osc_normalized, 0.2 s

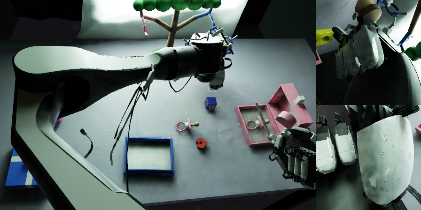R 261 -177 165, 75 63 21, 58 -78 25, 9, tips 16 89 75, 15 53 79, 21 74 13, 40 72 5, 56 71 -7. L 442 -42 146, -20 -53 -82, 97 -19 -12, 43, tips 25 -104 80, 27 -35 82, 20 -73 15, 36 -72 4, 53 -71 -8. Camera -5 209 702, 54 -14 -83, -9 -99 11

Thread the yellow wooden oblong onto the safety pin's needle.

[0.034, 0.075, -0.002, 0.005, 0.008, -0.002, 1.00, 0.000, 0.000, 0.000, 0.000, 0.000, 0.000, 0.000, 0.000, 0.000, 0.000, 0.000, 0.000, 0.000, 0.000, 0.000, -0.001, 0.059, 0.089, -0.066, 0.037, 0.011, 1.00, 0.000, 0.000, 0.000, 0.000, 0.000, 0.000, 0.000, 0.000, 0.000, 0.000, 0.000, 0.000, 0.000, 0.000, 0.000]
